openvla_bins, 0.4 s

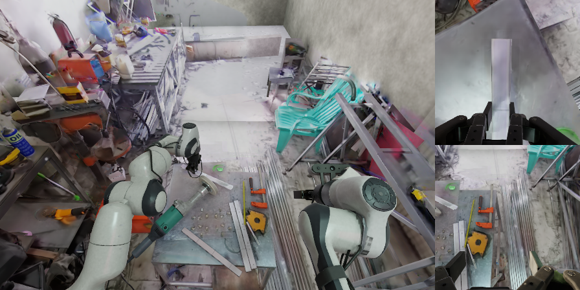R 341 185 784, 3 23 97, 100 1 -3, 88. L -140 158 1318, 1 72 69, 47 -61 63, 27. Camera 1107, -2 -70 -71

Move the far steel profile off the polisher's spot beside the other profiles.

128 128 128 128 128 128 255 138 83 77 128 133 133 1
